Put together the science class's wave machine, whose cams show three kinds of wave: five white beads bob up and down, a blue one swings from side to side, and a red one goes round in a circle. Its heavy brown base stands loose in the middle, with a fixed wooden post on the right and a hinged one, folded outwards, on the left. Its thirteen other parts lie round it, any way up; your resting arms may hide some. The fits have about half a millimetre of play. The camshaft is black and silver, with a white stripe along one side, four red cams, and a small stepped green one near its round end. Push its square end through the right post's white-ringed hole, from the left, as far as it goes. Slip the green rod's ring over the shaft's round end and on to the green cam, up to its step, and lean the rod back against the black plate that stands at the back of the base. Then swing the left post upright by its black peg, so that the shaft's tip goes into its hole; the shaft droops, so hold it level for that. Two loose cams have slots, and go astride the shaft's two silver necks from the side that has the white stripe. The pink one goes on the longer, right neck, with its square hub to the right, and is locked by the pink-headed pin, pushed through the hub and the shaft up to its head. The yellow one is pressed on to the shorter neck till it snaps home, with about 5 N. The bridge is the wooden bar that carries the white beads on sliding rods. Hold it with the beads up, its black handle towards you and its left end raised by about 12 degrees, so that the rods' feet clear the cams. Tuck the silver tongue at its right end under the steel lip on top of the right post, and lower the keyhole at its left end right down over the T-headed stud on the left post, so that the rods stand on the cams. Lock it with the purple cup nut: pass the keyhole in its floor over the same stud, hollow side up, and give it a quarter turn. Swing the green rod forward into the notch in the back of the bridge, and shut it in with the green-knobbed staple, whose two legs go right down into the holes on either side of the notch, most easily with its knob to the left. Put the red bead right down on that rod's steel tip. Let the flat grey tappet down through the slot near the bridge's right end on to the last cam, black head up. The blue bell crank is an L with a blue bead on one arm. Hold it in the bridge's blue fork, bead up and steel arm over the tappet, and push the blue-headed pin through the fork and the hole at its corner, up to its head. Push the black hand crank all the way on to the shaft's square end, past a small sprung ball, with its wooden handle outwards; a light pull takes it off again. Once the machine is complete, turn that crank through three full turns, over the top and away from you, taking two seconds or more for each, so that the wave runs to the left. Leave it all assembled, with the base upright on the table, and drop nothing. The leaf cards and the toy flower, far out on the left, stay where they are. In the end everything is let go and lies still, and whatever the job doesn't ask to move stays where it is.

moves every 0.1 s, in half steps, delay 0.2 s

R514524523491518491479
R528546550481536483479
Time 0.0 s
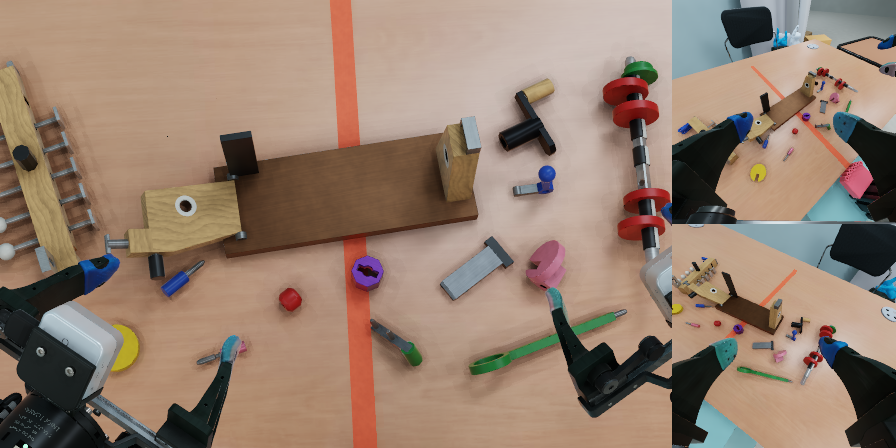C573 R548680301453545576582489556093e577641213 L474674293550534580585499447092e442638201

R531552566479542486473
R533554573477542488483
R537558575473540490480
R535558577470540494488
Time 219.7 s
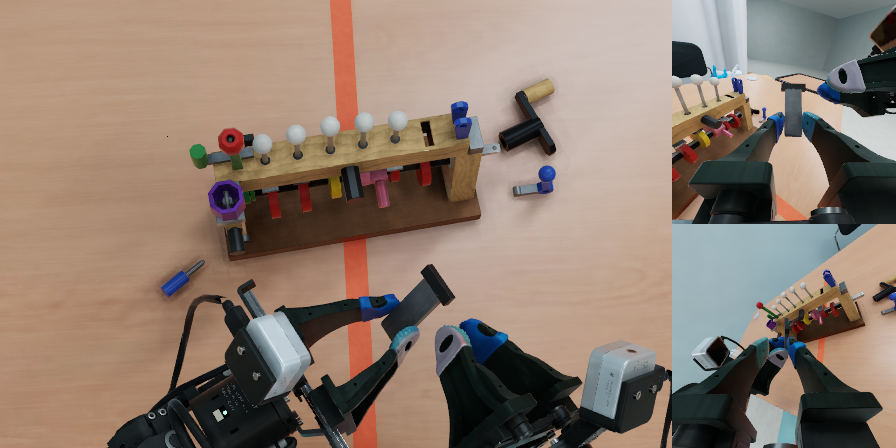C573 R520678287449514585567569529019e576640210 L513686292583495555554484417019e443655231

R502500504
hold
hold
hold
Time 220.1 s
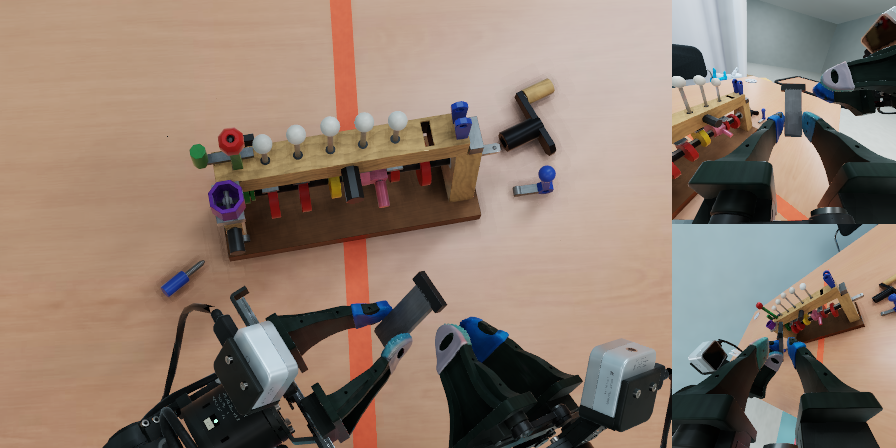C573 R520678288449514585567569529019e575640211 L513686292584496555554484417019e442655230

hold
R493504512
R491506519
R488504521
R491504515
R493502510
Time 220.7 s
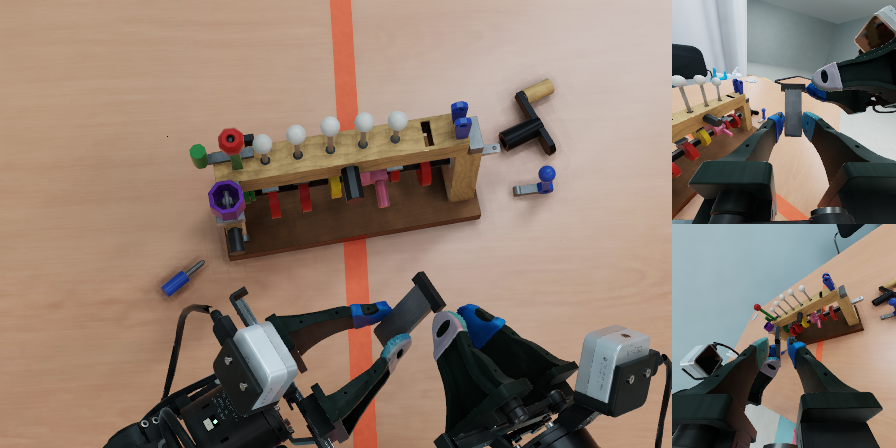C573 R519679291449514585568567529019e574642212 L512686292583496555554484417019e442655230

R493502510
R491502511
R491502511
R491502511
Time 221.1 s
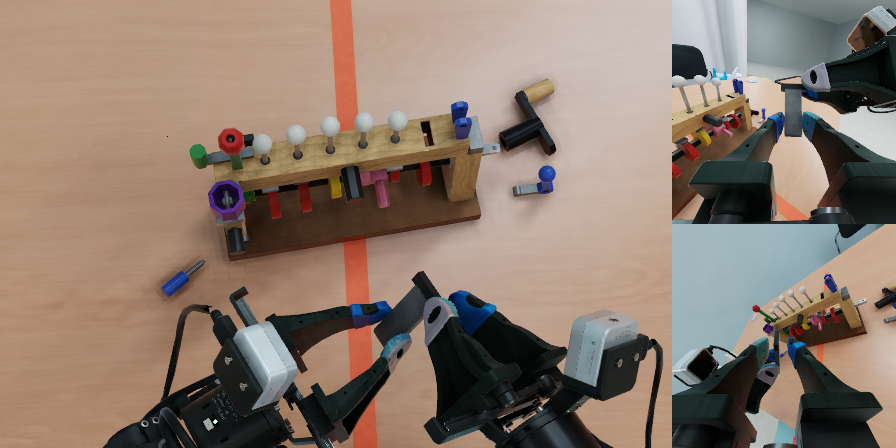C573 R518679293449514585568567530019e573644213 L512686292583496555554484417019e442655230

R493502508
R496500504
hold
hold
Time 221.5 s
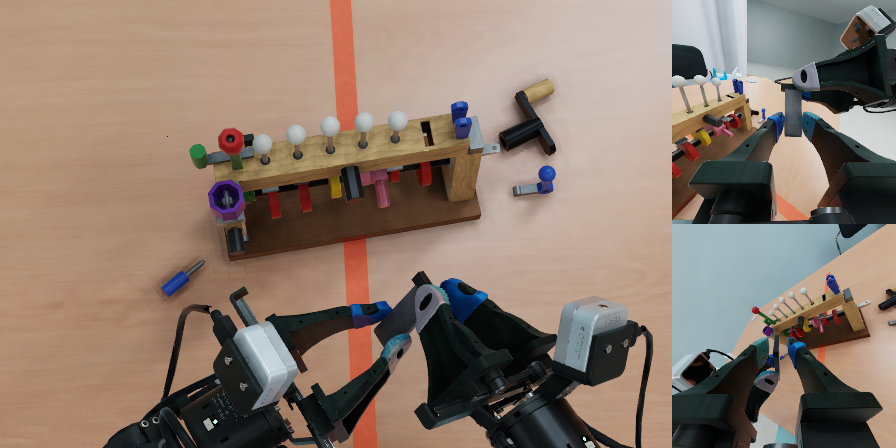C573 R517679295449514585568567530019e572646214 L513686292583496555554484417019e442655230

hold
R500500498500500502480
R500500498500500502480
R500500500500500502493
R502500500500500500495
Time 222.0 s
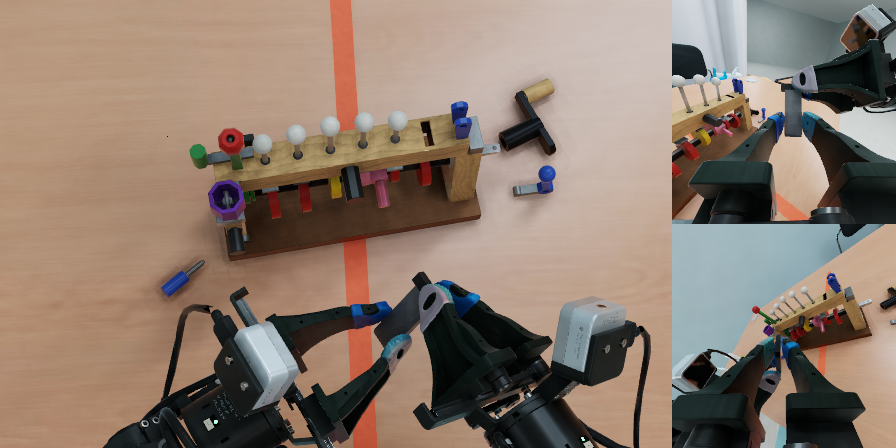C573 R516680294449514585567568530005e572646214 L513687292584497555554485417019e442655230

R502500500500500500495
R500500500500500500495
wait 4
L500500500500500500514
L500500500500500500512
L500500500500500500509
hold
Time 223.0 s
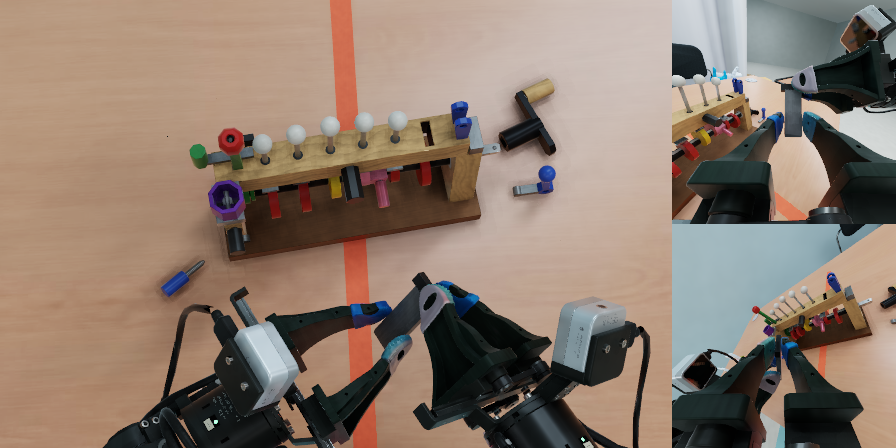C573 R516680294449514585567568529005e572646214 L513686292584496555554485417029e442655230

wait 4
L483500487
L464498475500502500500
R505498516511508481495 L437504487493490516506
R508496531523514462495 L423506506486476529506
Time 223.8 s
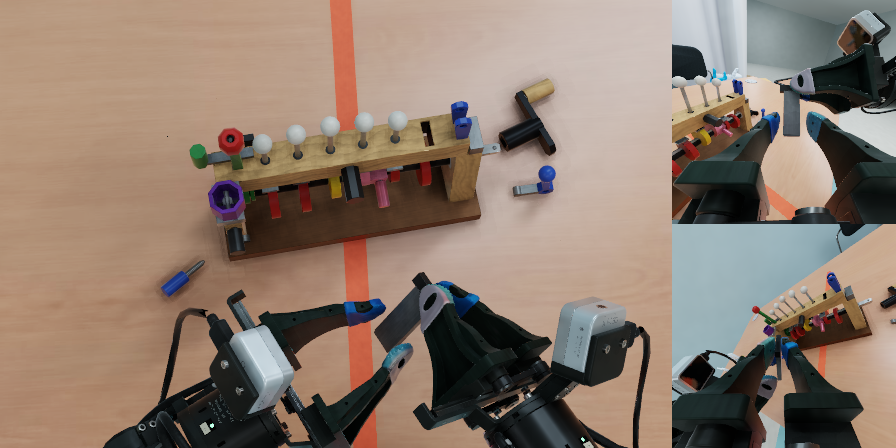C573 R516680294449514585567568529005e571646215 L510686290584496555553485417029e439652228

R506492553527518456495 L416500520481466535510
R503496564525520456495 L416500524479462537507
R500492590527522458495 L406500531488464533511
R496492606529520460495 L395500535494466530508
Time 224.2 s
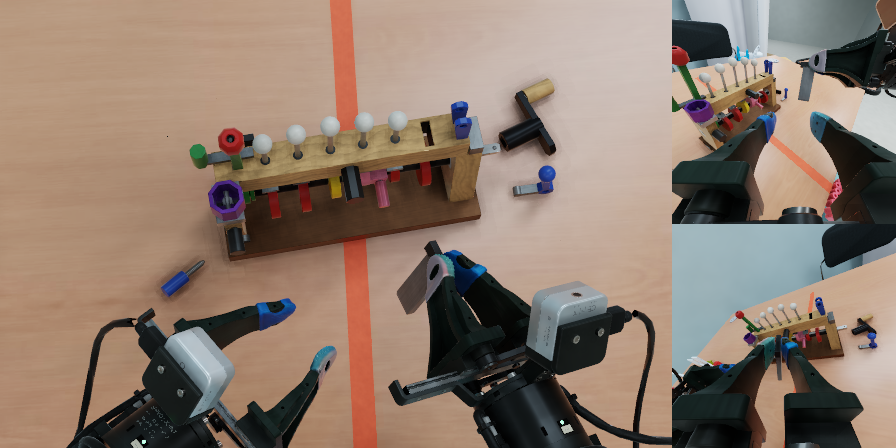C573 R519680304464513592588538529005e566651219 L492688293567523570573490433041e431644223

R495488618529518464495 L385504540509478519511
R493492620527518466495 L387500542522490506507
R496500580518512479495 L381510542530498496508
R501506538509506493495 L381508542539504489505
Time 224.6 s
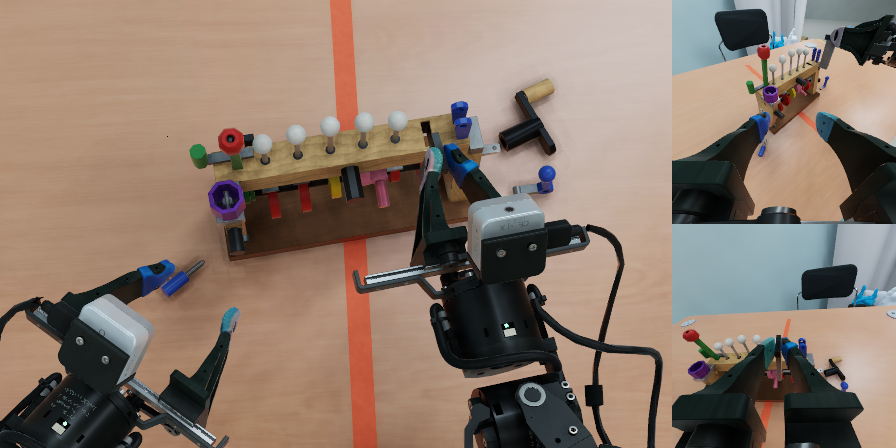C573 R518679326479502598598507520005e558659231 L471688300553526581583502445054e427639223

R503508510 L422512526520500495500
R502506502 L469512512
R500496502
R500496502
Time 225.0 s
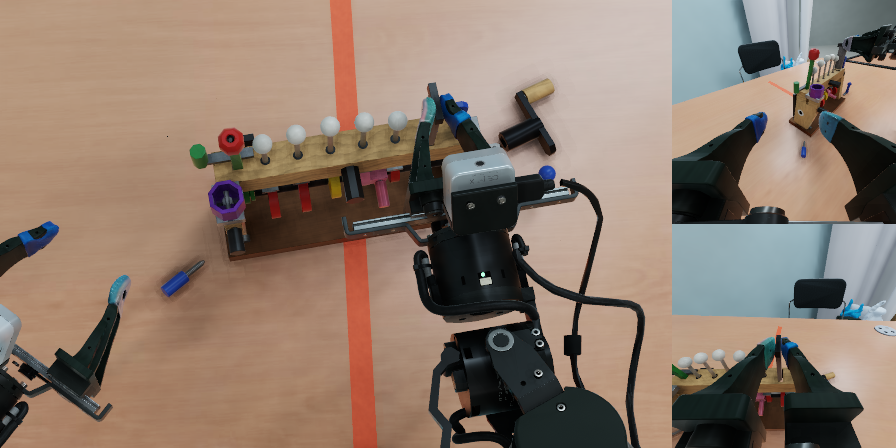C573 R518681331481500598598503519005e555661237 L455689306554511583583508445059e428642227

hold
hold
hold
hold
hold
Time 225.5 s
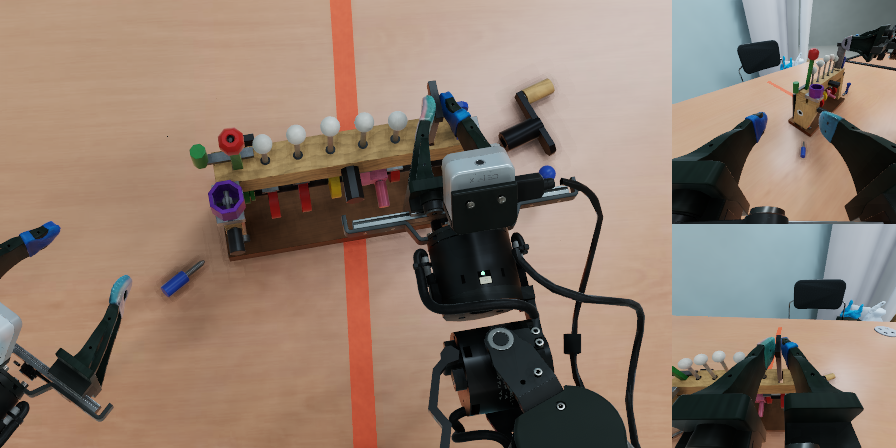C573 R518680331481500598598503519005e555661238 L456689306554511583583507445059e428642227

R498498500e508500507
R494496500502500498495e523498518
R494498500e528496522
R496500500e517498513
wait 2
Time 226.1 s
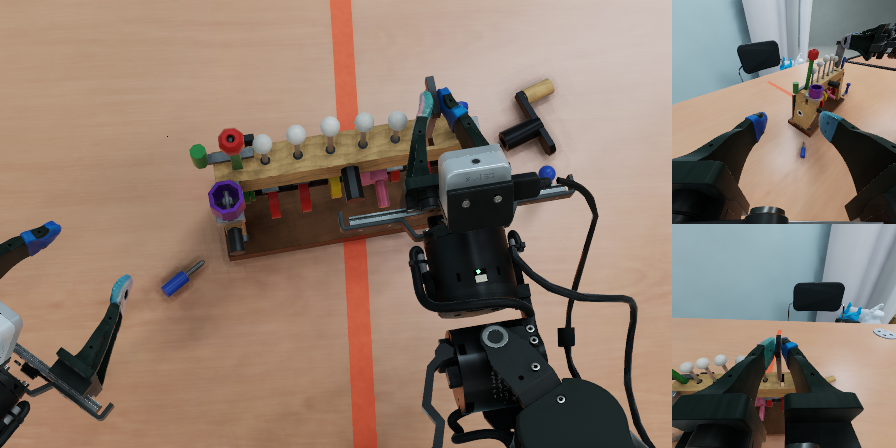C573 R518679331482498598598502518005e558661240 L456689306554511583583507445059e428642227

hold
hold
hold
hold
hold
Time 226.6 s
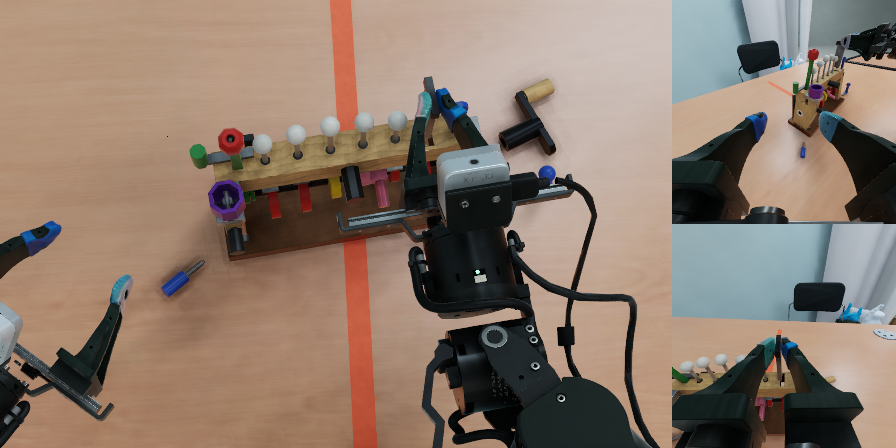C573 R518679331482498598598502518005e558660241 L456689306554511583583507445059e428642227

hold
R502504500498502500495
R504508502498504502495
R504506502
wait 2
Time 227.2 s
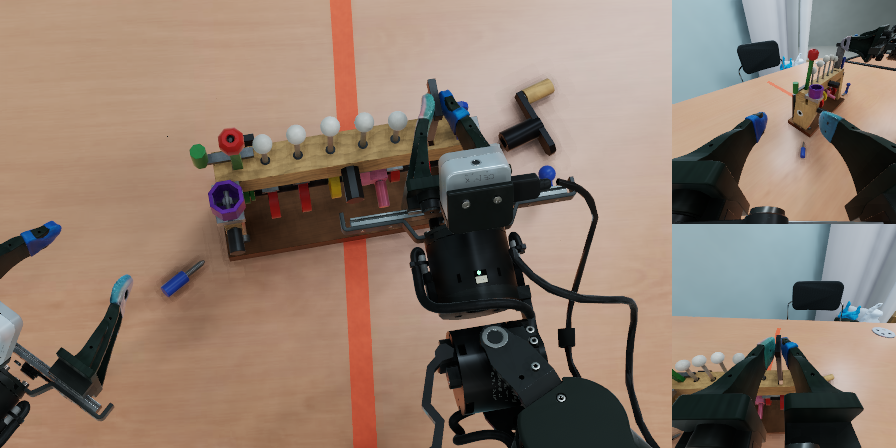C573 R518681331483499599598502517005e558660241 L456689306554511583583507445059e428642227

hold
R496502500
R494506498500496500495
R494508498
R496506500
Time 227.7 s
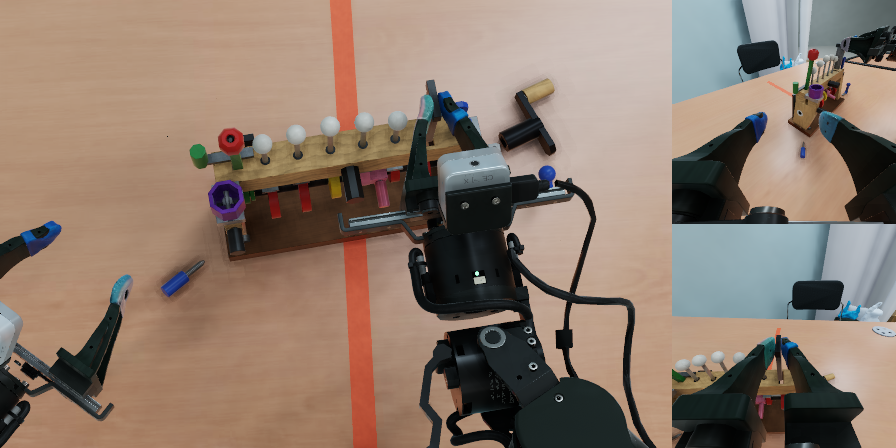C573 R518681331483499599598503517005e558661241 L456689306554511583583507445059e428642227

R500506502
R502506502
R502508500
R500510500
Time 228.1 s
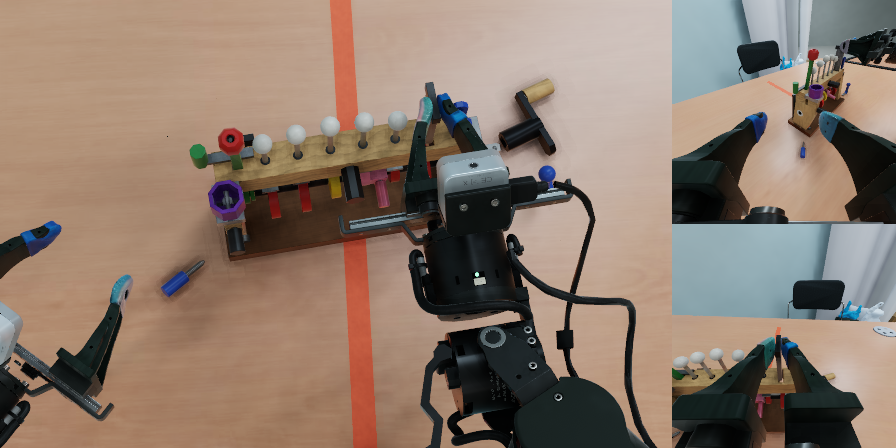C573 R518682331482499598598502518005e558661241 L456689306554511583583507445059e428642227

R500512500
R498512500
R498512500
R498512502
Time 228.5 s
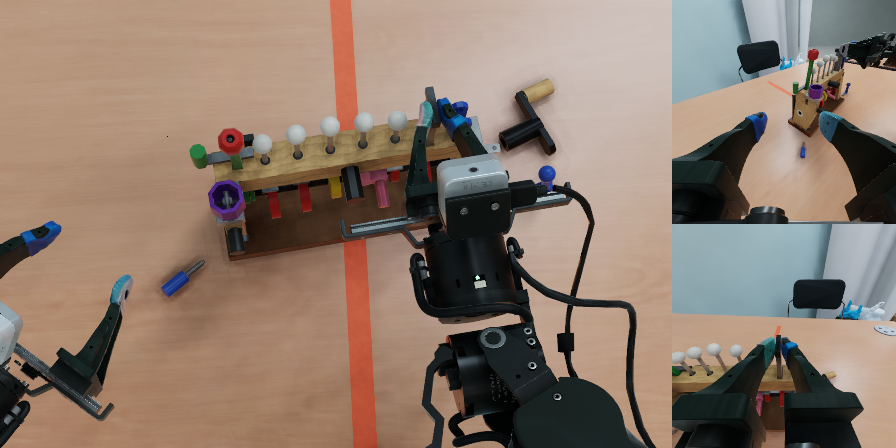C573 R518684331482499598598502518005e557661241 L456689306554511583583507445059e428642227

R498512500
R498510500
R498512500
R498512500
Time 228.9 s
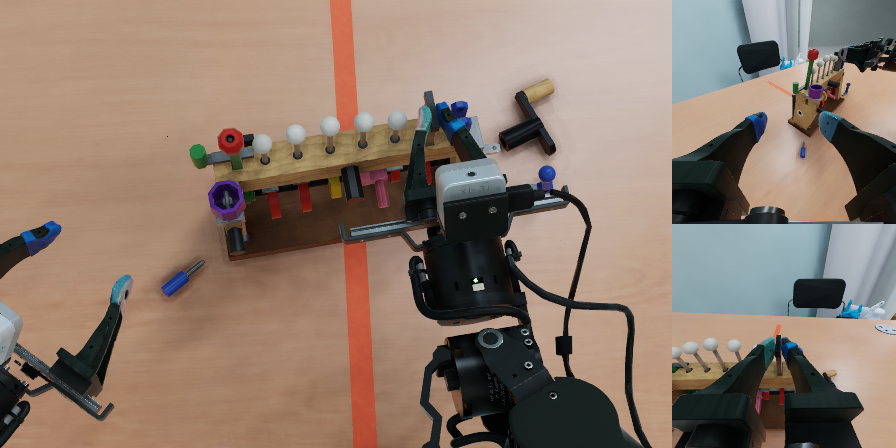C573 R518686331482499598598502518006e556661242 L456689306554511583583507445059e428642227

R498512500
R498512500500500502495
R498512500
R498514500
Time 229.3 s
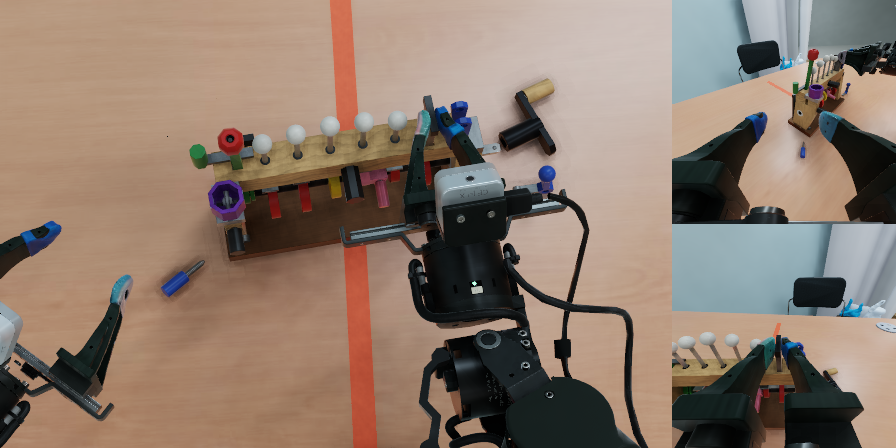C573 R518688331482499598598502518006e555661242 L456689306554511583583507445059e428642227

R498512502
R498512500
R498512500
R498512500e503500512
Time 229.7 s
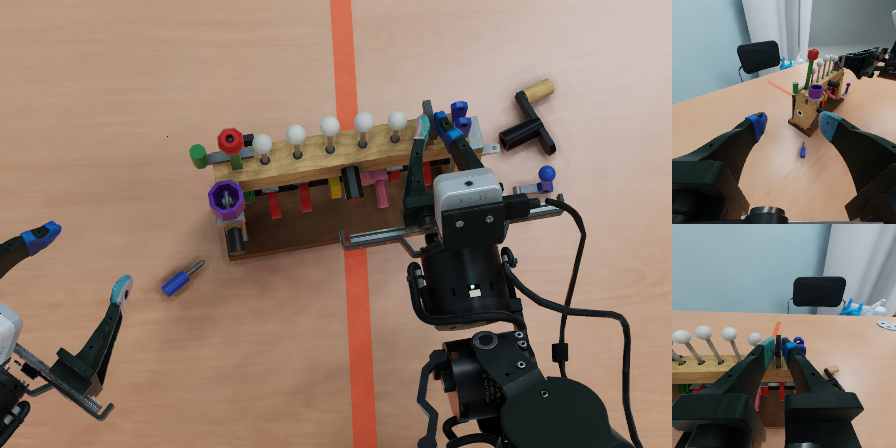C573 R518690331482499598598502518006e554661243 L456689306554511583583507445059e428642227

R498512500e503500514
R498512502
R500500500500500500495
R500500500500500500495
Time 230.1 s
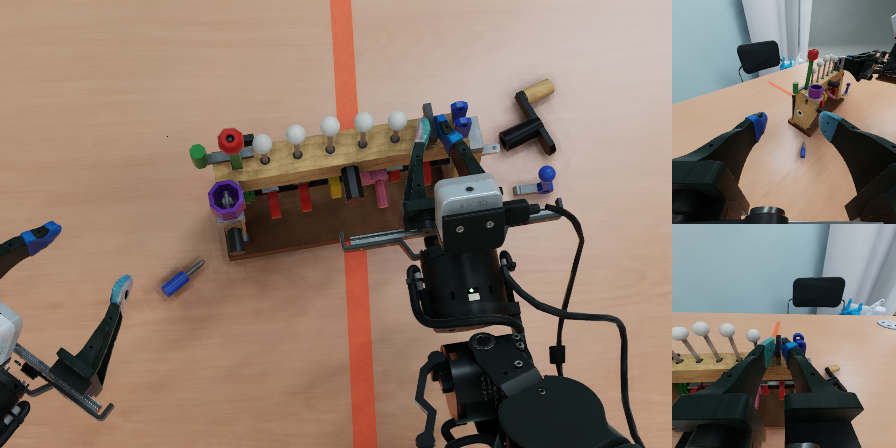C573 R518691331482496598598502518006e554661245 L456689306554511583583507445059e428642227

hold
hold
hold
R498504498
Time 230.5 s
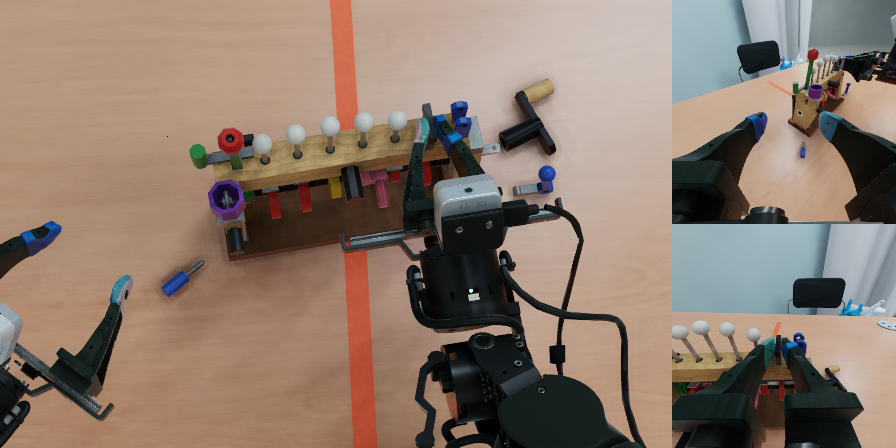C573 R518691331482497598598502518006e554661245 L456689306554511583583507445059e428642227

R498506494498500498495
R500506498
R502508502498500502495
R502510502
R500510500
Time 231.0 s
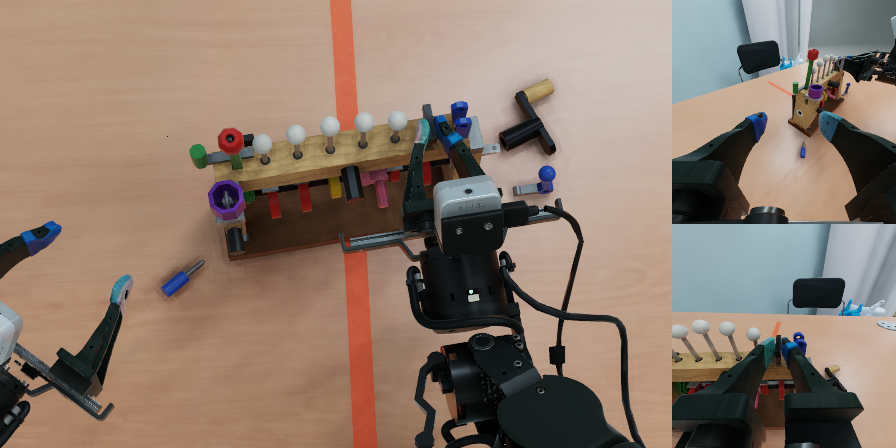C573 R518692331482497598598502518006e554661245 L456689306554511583583507445059e428642227

R498508500
R498508500
R498506500
R498504500
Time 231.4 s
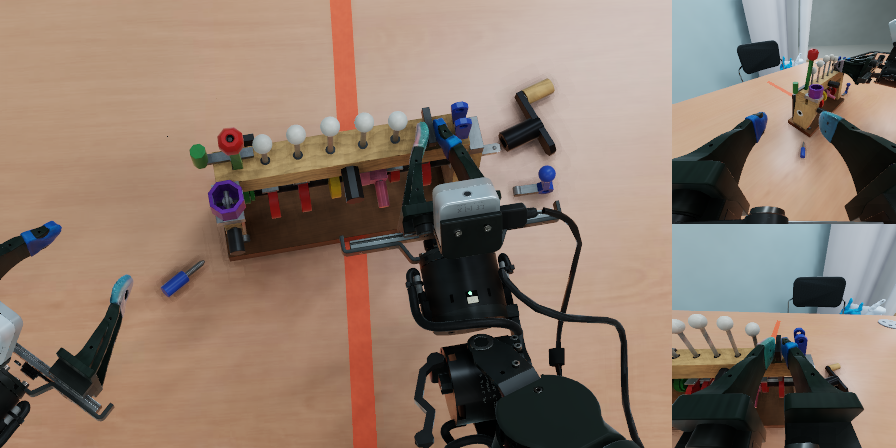C573 R518693331482497598598502518006e554661245 L456689306554511583583507445059e428642227

hold
hold
hold
R498500500500500500514 L508516501481504513489
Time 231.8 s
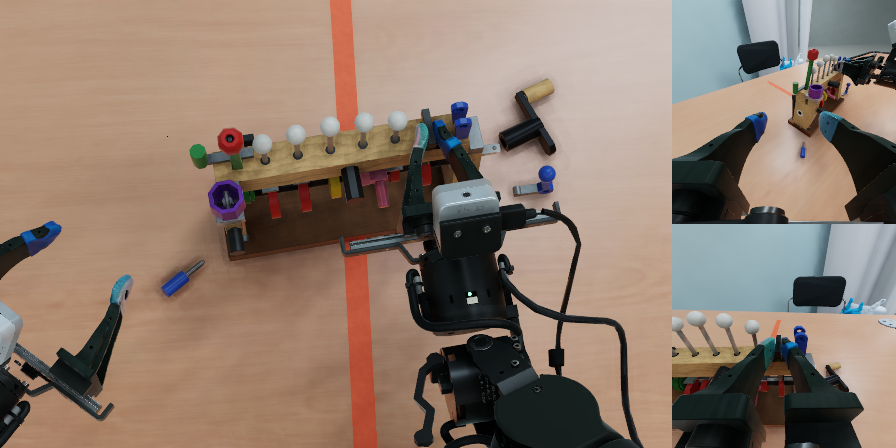C573 R518694331482497598598502518006e553661246 L456689306554511583583507445059e427641227

R498500500500500500505 L516532503460510525489
L522536504454512529485
L526544504454512531490
R501500480 L526556504456512531487
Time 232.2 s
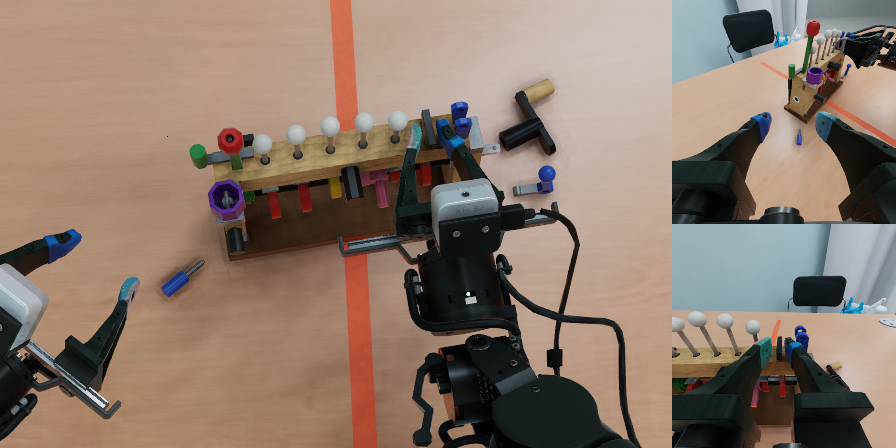C573 R518694331482497598598503518010e553661245 L458696306554538575579506439045e426640229

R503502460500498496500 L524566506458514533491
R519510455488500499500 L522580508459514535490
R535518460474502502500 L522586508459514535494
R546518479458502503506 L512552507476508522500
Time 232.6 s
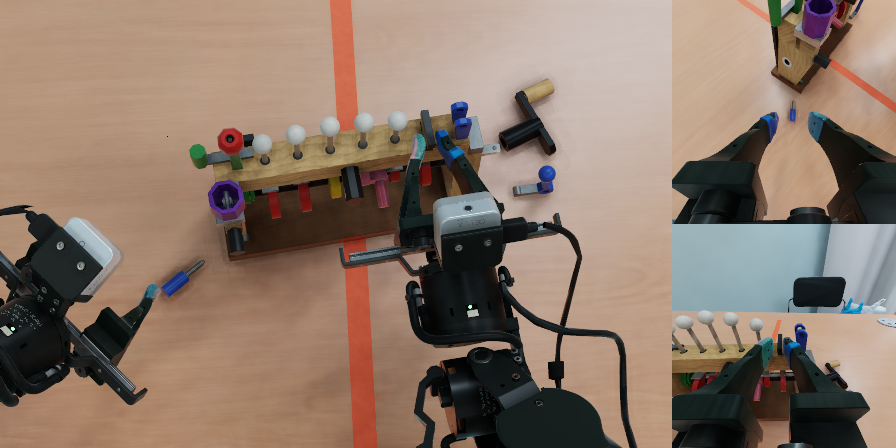C573 R519694326482500598598503518010e556661242 L462711306546572552572504430030e427642235

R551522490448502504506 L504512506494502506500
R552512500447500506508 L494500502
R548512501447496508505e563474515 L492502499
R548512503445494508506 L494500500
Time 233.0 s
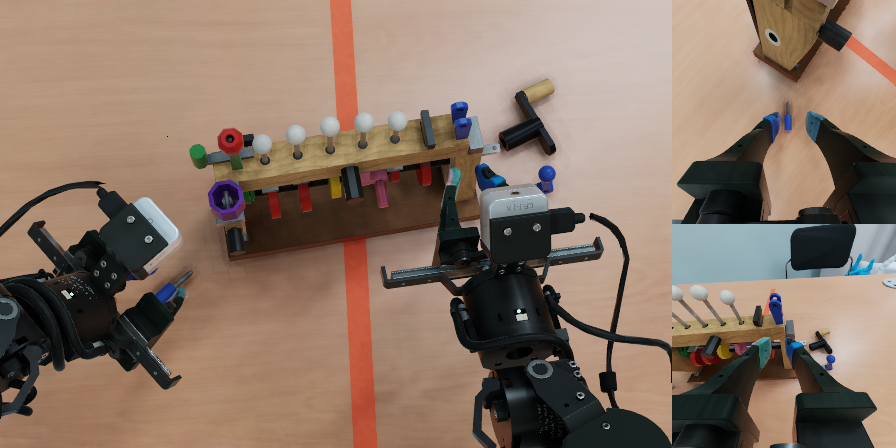C573 R528700323482535592598512515017e567657239 L465717306542580542569502427027e431647240

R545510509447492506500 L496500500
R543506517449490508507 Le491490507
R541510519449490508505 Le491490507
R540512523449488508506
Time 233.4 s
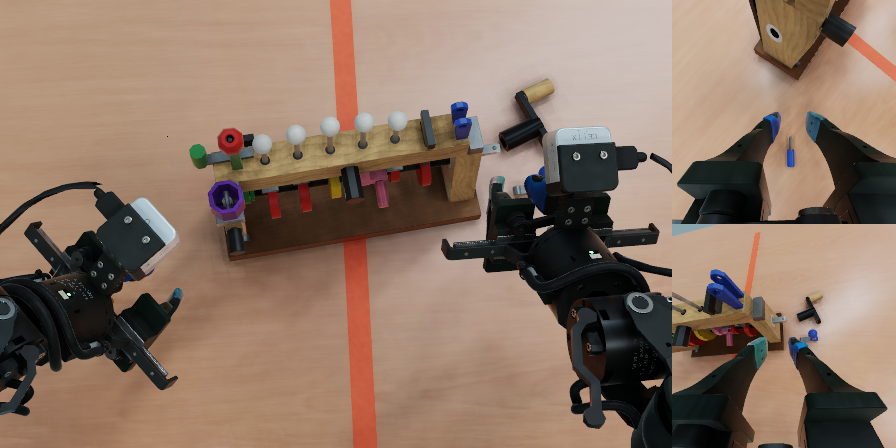C573 R536704322473567569596525513025e576653245 L464718306542581541569502427027e430647241

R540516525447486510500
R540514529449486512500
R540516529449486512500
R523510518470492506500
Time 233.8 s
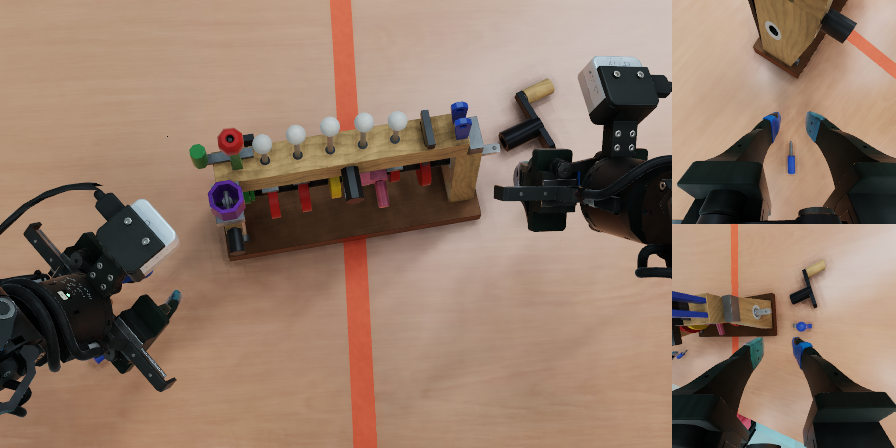C573 R544706325461585536592538511031e578649258 L464718306541581541568502427027e430646241

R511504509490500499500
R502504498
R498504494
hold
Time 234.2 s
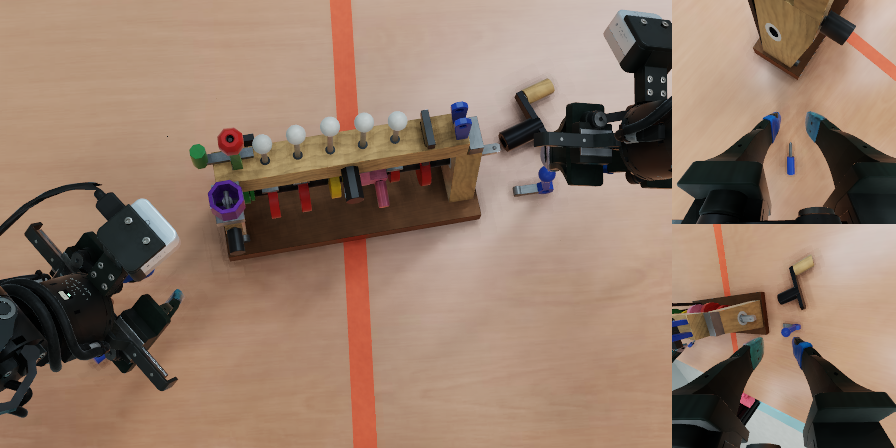C573 R547707328458588523591541509031e575647267 L464718306541581541569502427027e429646241

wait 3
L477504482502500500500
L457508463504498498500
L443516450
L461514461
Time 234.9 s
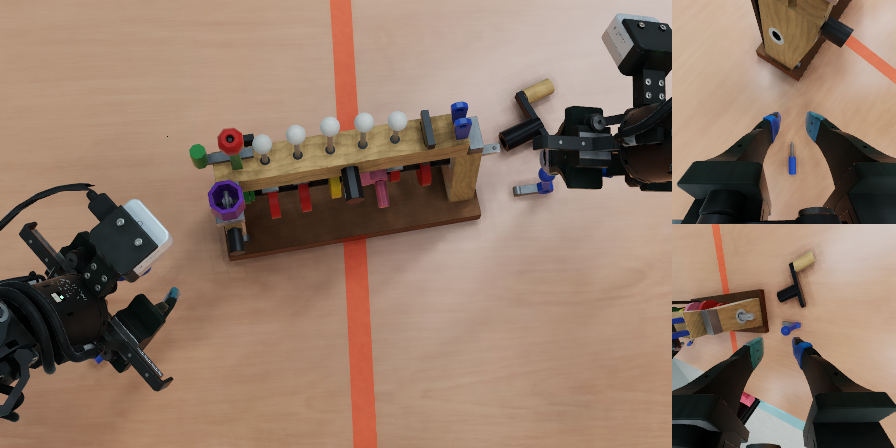C573 R547707328458588523591541509031e575647267 L461717304543579544569503428027e428644240

L472508472502500500500
L478506472
L474510470498500498500
L478508476
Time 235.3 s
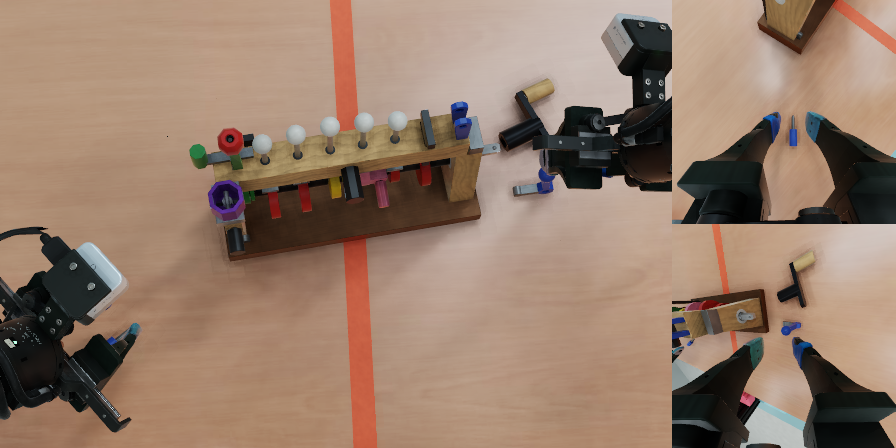C573 R547707328458588523591541509031e575647267 L455719298543578545569503428027e425641236

L481506481
L487506481500502500500
L489506483
L487506481
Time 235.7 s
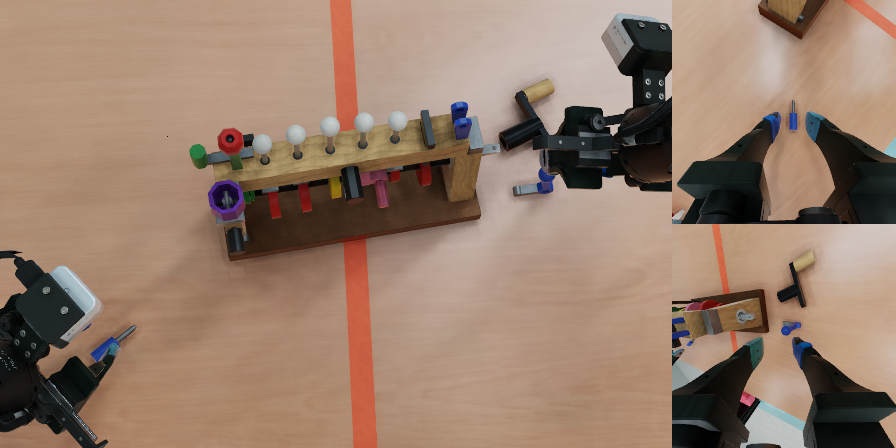C573 R547707328458588523591541509031e575647267 L451719295544577546570503428027e424639235

L487506481
L491506483
L495506490e496494506
L498504494e495494508
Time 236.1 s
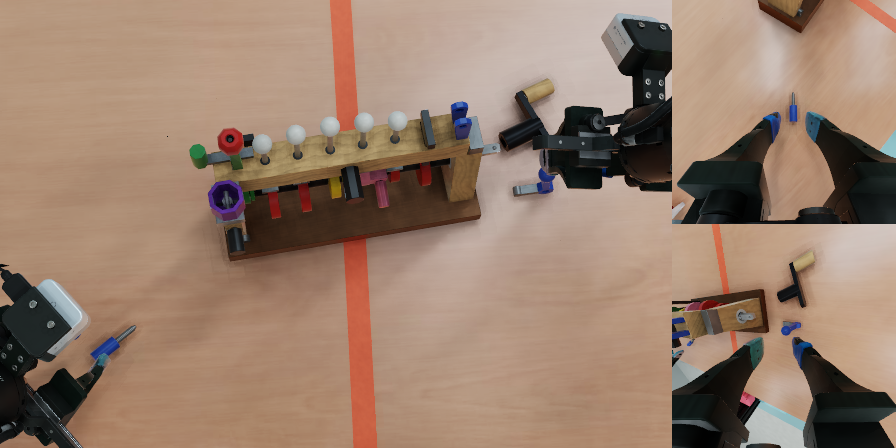C573 R547707328458588523591541509031e575647267 L449720293544577546570503428027e424638234

L498502496
hold
hold
hold
